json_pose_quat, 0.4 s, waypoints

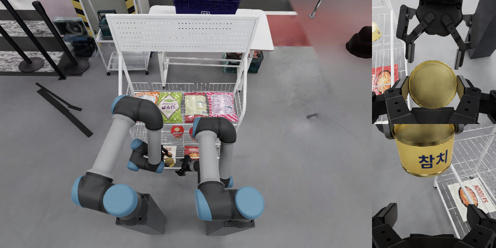R 355 58 -381, 23 68 -70, 95 -32 1, 85. L 368 128 -312, -11 -68 -73, -99 15 0, 59. Camera -150 -9 1033, 53 1 -85, 2 -100 0
{"right": {"position": [0.355, 0.058, -0.381], "rotation": [0.224, -0.746, -0.539, -0.319], "gripper": 0.085}, "left": {"position": [0.368, 0.128, -0.312], "rotation": [0.281, 0.604, -0.706, 0.241], "gripper": 0.059}}

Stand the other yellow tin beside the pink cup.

{"right": {"position": [0.393, 0.049, -0.418], "rotation": [0.127, -0.872, -0.315, -0.352]}, "left": {"position": [0.391, 0.155, -0.259], "rotation": [0.204, 0.783, -0.517, 0.280], "gripper": 0.018}}
